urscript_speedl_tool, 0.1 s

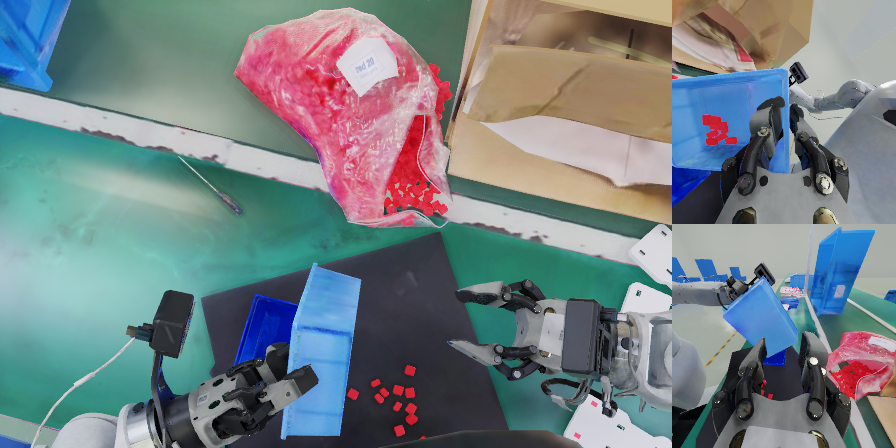R 128 785 103, -98 -9 18, 18 0 98, 46. L -30 751 45, 90 -20 38, 5 -83 -56, 5. Camera 1025, 0 97 25, 100 0 0

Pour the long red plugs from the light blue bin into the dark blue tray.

speedl(in_tool([0.000, 0.000, 0.000, 0.00, 0.00, 0.00]), a=5) # right
rq_move(157) # right
speedl(in_tool([0.062, -0.024, -0.121, -0.46, 0.45, -0.26]), a=5) # left
rq_move(255) # left
